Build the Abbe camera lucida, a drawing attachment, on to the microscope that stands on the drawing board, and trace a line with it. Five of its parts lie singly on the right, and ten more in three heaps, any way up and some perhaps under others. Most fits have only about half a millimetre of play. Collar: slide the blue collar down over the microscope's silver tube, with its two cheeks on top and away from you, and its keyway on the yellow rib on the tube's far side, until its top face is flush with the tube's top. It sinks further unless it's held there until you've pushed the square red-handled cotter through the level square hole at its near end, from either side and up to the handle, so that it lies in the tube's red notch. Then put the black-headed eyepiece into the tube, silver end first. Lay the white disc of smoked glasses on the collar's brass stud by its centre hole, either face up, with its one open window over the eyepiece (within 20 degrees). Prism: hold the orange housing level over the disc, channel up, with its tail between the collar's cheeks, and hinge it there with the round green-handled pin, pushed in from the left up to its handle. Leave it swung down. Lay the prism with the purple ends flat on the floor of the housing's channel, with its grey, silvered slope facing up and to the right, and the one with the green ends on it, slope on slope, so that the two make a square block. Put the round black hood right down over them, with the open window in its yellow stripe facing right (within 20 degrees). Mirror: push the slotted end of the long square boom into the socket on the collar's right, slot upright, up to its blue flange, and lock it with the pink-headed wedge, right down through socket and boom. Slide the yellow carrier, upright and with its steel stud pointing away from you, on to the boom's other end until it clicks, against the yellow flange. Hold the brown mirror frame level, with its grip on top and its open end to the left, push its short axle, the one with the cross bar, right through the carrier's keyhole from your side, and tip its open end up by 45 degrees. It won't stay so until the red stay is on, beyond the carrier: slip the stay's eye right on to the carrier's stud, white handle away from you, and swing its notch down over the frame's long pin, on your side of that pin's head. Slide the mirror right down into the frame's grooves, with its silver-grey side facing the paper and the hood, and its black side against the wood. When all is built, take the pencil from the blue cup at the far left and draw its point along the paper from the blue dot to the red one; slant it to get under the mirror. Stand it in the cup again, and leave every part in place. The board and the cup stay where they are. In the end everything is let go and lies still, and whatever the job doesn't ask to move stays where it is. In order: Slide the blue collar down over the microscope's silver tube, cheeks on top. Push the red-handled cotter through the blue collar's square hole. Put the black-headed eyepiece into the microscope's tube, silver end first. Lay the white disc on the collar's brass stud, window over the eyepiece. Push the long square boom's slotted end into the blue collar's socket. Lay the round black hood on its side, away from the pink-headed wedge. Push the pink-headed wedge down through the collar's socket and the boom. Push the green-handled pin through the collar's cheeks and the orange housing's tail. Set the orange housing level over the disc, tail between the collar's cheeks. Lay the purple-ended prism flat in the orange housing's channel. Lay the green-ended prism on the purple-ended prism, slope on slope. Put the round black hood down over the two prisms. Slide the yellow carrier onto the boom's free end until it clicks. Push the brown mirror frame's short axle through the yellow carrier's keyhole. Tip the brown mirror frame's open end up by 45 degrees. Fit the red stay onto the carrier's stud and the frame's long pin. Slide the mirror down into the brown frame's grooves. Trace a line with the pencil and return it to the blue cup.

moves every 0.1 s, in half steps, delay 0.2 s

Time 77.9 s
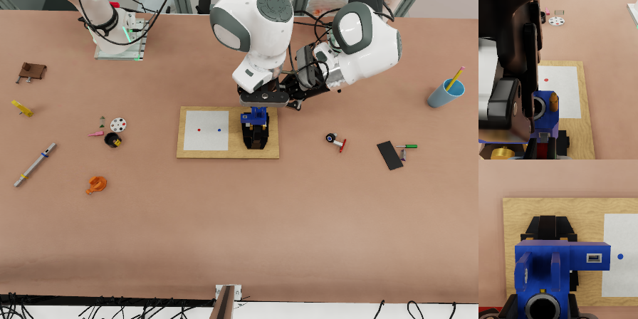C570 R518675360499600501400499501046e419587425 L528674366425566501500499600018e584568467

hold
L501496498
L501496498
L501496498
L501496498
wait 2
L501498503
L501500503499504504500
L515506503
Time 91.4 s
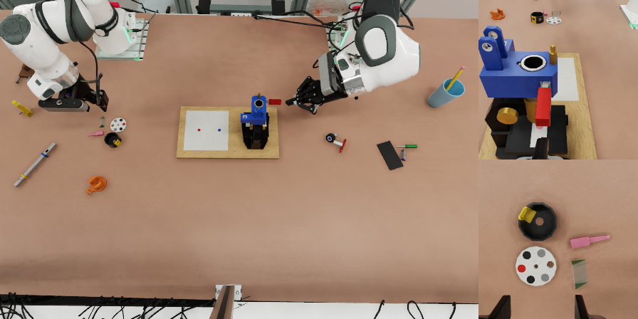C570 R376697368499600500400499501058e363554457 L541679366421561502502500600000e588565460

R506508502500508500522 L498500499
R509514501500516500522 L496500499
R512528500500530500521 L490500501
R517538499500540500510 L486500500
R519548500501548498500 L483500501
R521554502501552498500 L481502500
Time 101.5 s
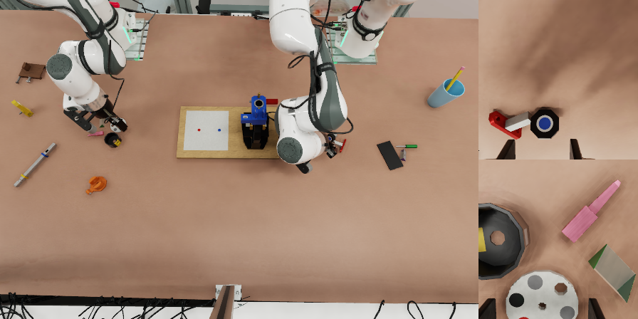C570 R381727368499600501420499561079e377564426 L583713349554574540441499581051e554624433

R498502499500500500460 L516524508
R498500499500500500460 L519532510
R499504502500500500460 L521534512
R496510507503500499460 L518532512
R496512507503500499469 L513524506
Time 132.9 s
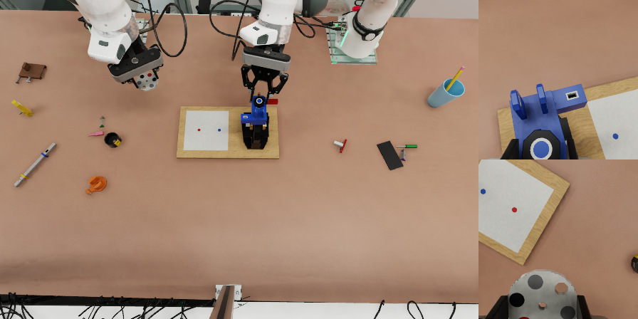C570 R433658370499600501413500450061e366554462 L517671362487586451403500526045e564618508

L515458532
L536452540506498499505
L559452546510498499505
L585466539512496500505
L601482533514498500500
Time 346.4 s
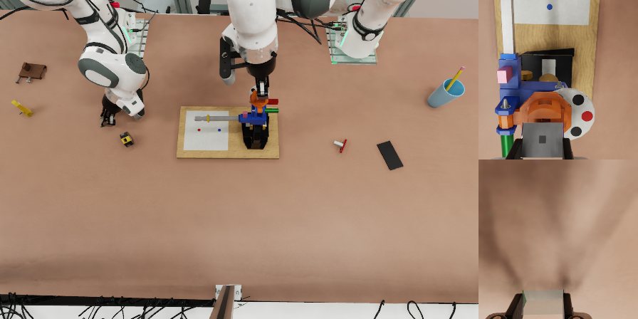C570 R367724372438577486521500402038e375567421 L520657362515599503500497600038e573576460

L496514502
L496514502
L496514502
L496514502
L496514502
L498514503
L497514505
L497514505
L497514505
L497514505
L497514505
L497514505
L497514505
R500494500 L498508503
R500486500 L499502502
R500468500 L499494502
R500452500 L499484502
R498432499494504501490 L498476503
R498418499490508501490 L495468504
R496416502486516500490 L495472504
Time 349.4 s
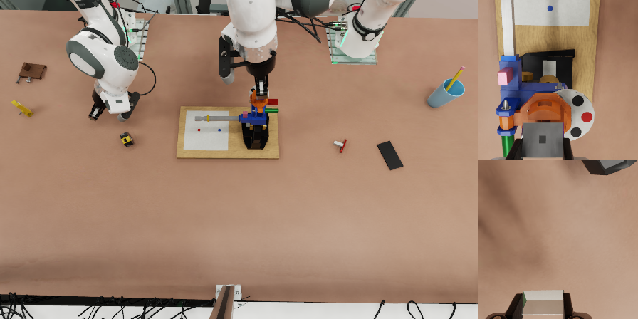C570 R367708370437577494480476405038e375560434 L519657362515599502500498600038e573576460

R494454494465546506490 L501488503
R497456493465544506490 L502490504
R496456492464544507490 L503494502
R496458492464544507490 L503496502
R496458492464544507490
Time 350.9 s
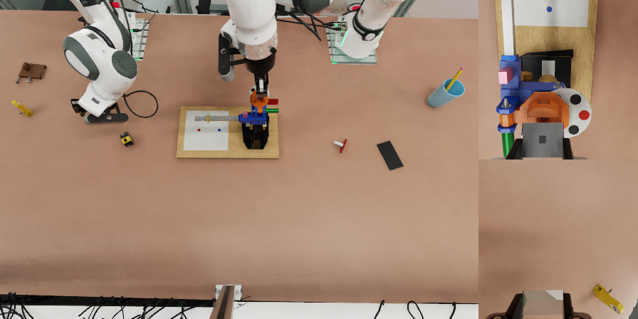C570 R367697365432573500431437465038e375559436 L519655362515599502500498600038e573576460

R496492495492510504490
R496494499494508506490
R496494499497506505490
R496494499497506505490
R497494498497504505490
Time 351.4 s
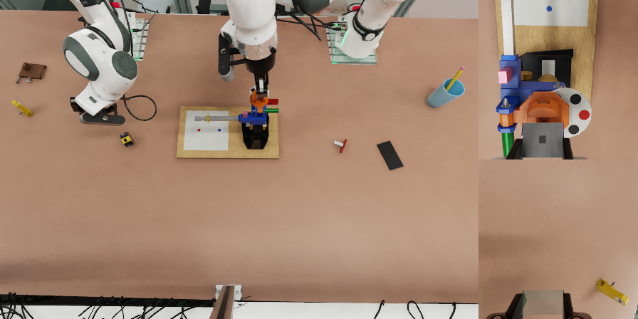C570 R367696364432573501429434475038e376559436 L519655362515599502500498600038e573576460

R499496497
hold
hold
R497500493490512501490
R498502489479522503490
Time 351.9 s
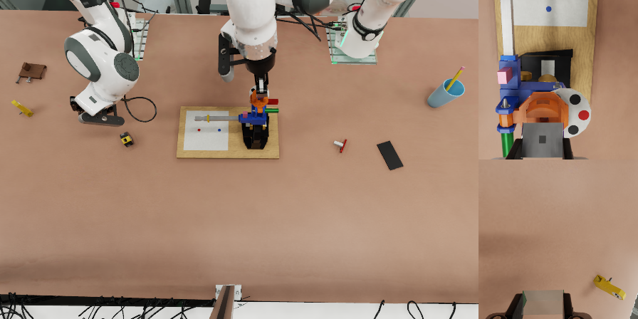C570 R367696364430572501430432478038e376560435 L519655362515599503500497600038e574576460

R497506483473532504490
R498510482471534505490
R496516481468536505490
R496518481467536507490
R495520482465536506490
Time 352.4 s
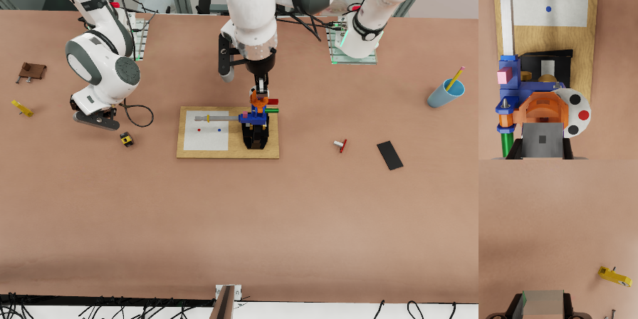C570 R367696362429571503429429500038e376561433 L519655362515599503500497600038e574576460

R493520481465534506490
R492518483464534507490
R490518482464532507490
R490518482463532509490
R489518481463530509490
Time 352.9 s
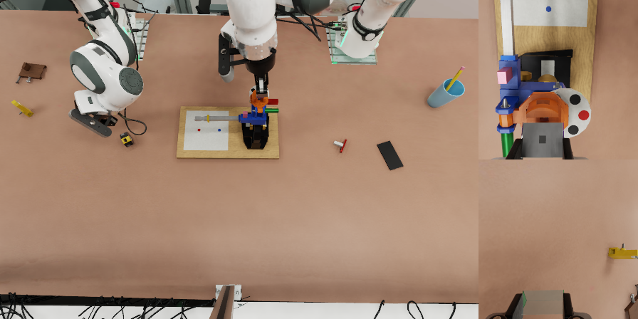C570 R367700361428569506436431533038e377563427 L519655362515599503500497600038e574576460

R487518480462530511490
R487518480460530510490
R487518480460530510490
R489518481461528508490
R488518482461528508490
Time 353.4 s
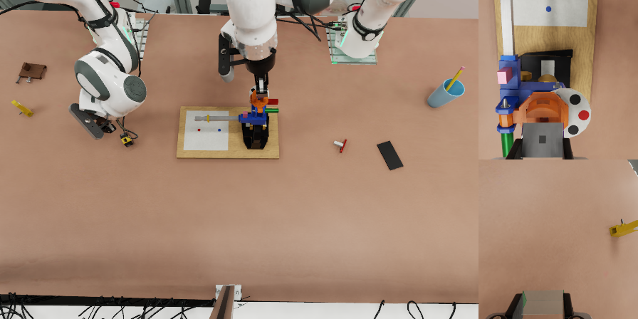C570 R367704360427568507451440563038e379566423 L519655362515599503500497600038e574576460

R488518482461528508490
R488520482460526507490
R489520481460526507490
R490522482458526506490
R490524482458526506490
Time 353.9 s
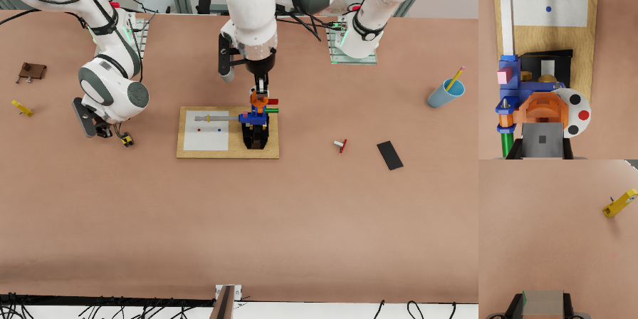C570 R366707359425566508471456585038e380568420 L519655362515599503500497600038e574576460

R492524483459524504490
R492524483459524504490
R495520482470514502490
R495518482470514502490
R493518481468514501490
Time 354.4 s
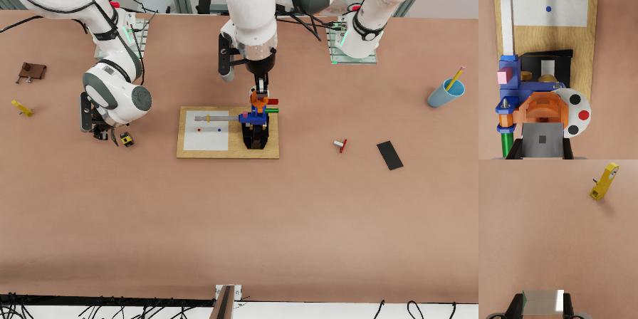C570 R365711359423564507491478597038e382571417 L519655362515599503500497600038e574576460

R492518483468514501490
R493518486471512500490
R494514487481506500490
R494510487488500500490
R495506485494496498490
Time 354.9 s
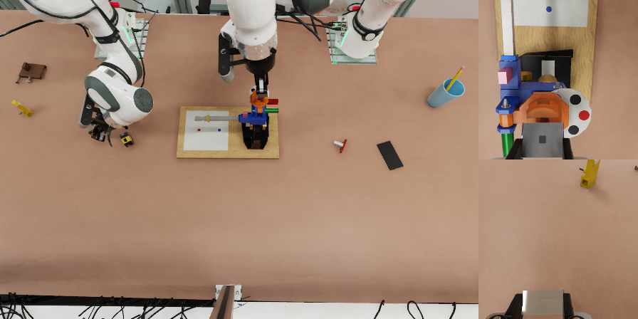C570 R364713358423563506505496600038e383572416 L519655362515599503500497600038e574576460

R495504485496494499490
R497504486497494498490
R496504488497494498490
R497506491497494498490
R497504498
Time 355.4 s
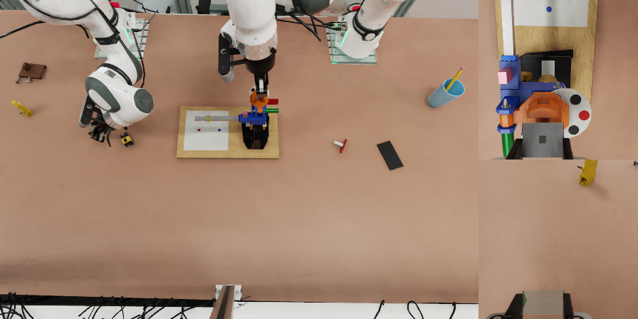C570 R364714357423564505506499600038e383573415 L519655362515599503500497600038e574576460

R498502503
R498500506
R498498506
R499498504
R499496504
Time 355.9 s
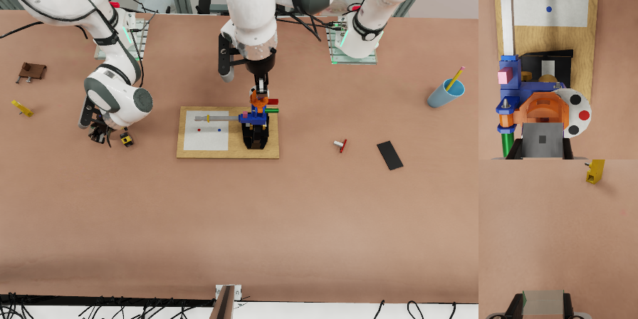C570 R364715356423564503504500600038e383573415 L519655362515599503500497600038e574576460

R499496502
R499494502
R500494500
R500494500
R500504500 L500502500501500503490
R500512500
R500522500500502500490 L500504500
R500526500 L502506501
R500530500 L502506501
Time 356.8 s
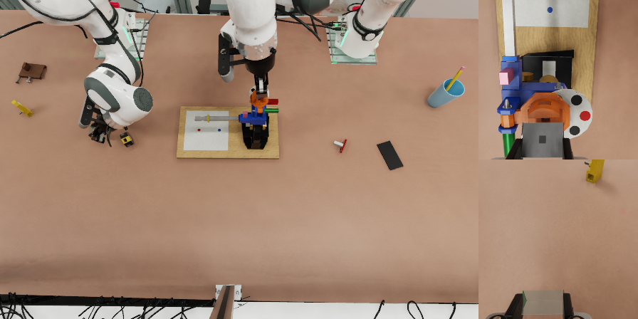C570 R364715356423564503504500600038e383573415 L519655362515599502500498600038e574576460

R501532498e524522482 L502506501
R501532498e527524482 L501508503
R502532497 L501508503
R504528501 L501508503
R504526501 L499506504
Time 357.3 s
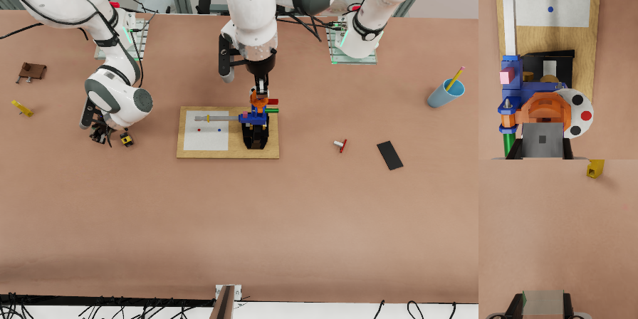C570 R363718356424564502503501600038e385574414 L519655362515599502500498600038e574576460

R503524499 L497506505499502504490
R502522497e520520487 L497504505
R503520495e520518487 L496502507
R504518498 L496498509
R506516502503506502490 L496496509
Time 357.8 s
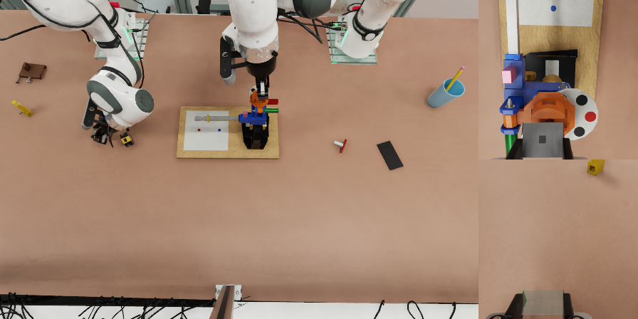C570 R363720357423564502503501600038e387575414 L520657361515599501499499600038e574576460

R506516502504506501490 L496496509
R505516503503506499490 L497496508
R504514501503506499490 L498498506
R504510498
R504506498
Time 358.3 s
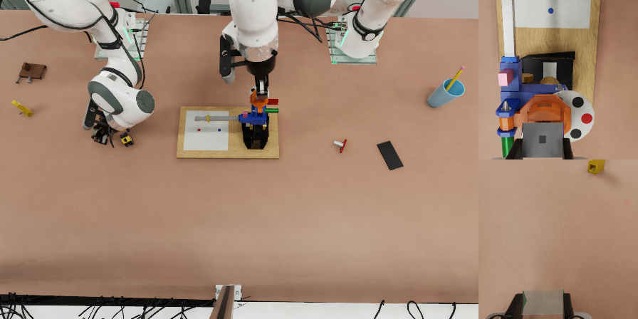C570 R363721357423564502503501600038e388575413 L519657362513599502500498600038e574575460

hold
hold
R499494502
R497494501
R496494502
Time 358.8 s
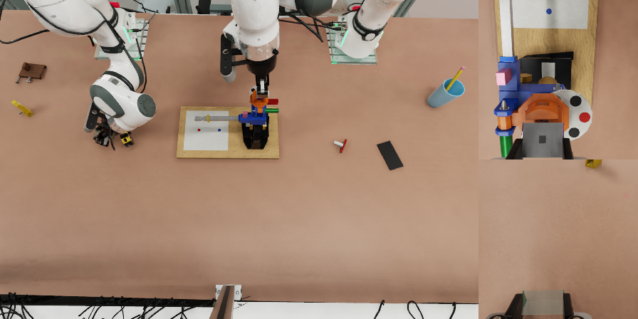C570 R364723356424564504505501600038e389577412 L520656362513599502501498600038e575575461

R499494502
R499494502
R500496500
R500496500
R500496500
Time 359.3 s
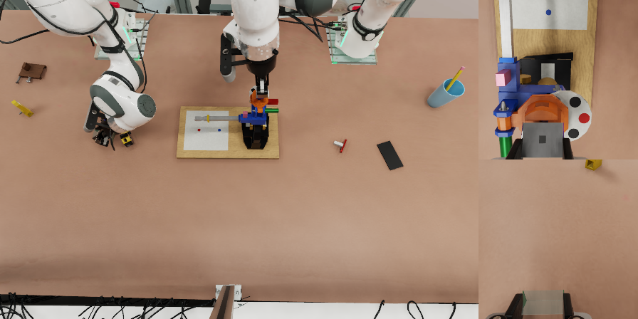C570 R364722356423564504505500600038e389577412 L519656362513599502501498600038e575575461

R500496500500500500516
R500496500500500500516 L501502496
R502496501500500500516 L501502496
R502498501500500500513 L501504496
R506494502 L501506496
R513490502e519494515 L501506496
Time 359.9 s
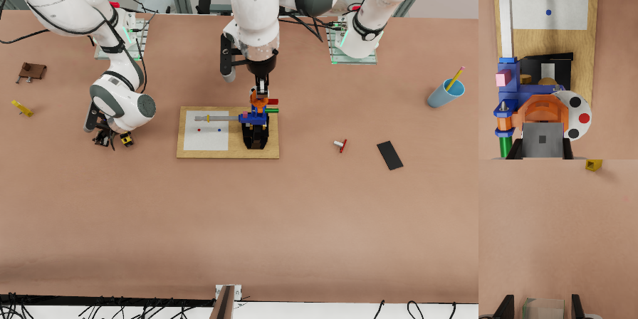C570 R364722356423564504505500600053e389577412 L519656362513599502501498600038e575575461

R523480501e522490522 L501508496
R534470499 L501510496
R540464498499498494500 L501512496
R535464497499498490500 L501512496
R521470497499500490500 L501510496
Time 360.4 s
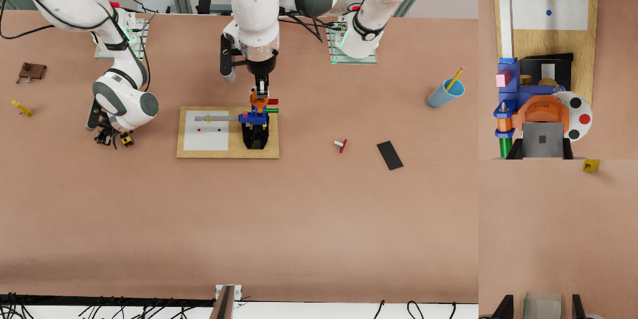C570 R368719356423564504505500600054e391575415 L519657362512599502501498600038e575575461

R509476501499500483500 L501512496
R501480506500500474500 L499512497
R489490509498500463500 L499512497
R479496510498500456500e439452549 L499510497
R475498512498500463500 L498506499
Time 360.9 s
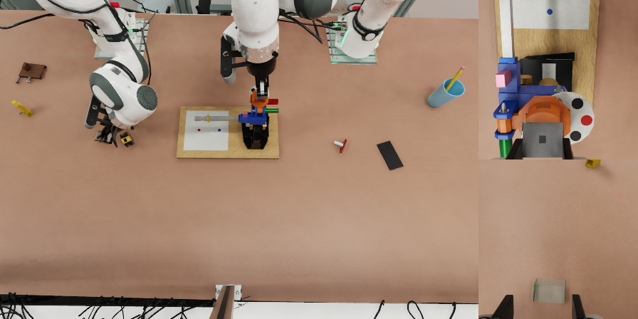C570 R373713355429570504504499600054e389571420 L519658362513599502500498600038e574575461

R476500515499500466500 L498504499
R483504515499500466500 L498504499
R490506512497500472500 L498504499
R486506510499500473500
R486508510498500474500
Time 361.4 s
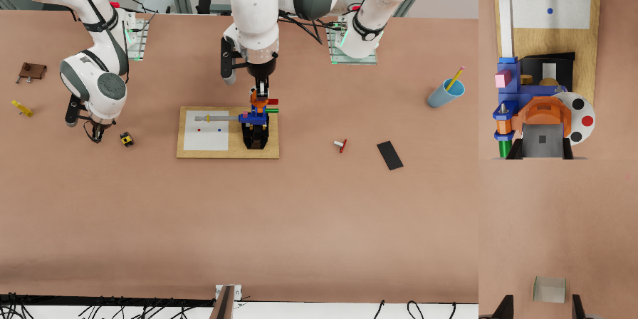C570 R370712355446584504504498600054e381565426 L520659362513599502501498600038e574575461

R492506509497498479500
R493506507497500486500
R496504509498500492500
R500504507499500494500
R500504507
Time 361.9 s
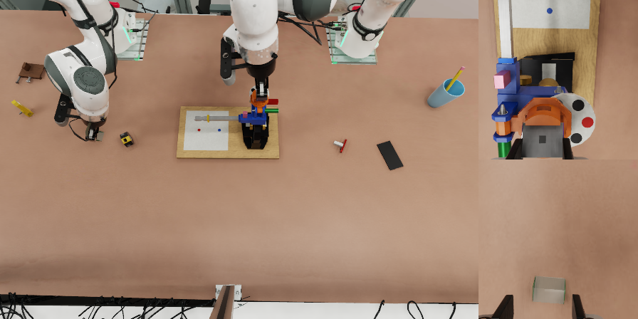C570 R368713355455589503504498600054e377563428 L519659362513599502501498600038e574576461

R501504506
R498504506
R498502503
hold
hold
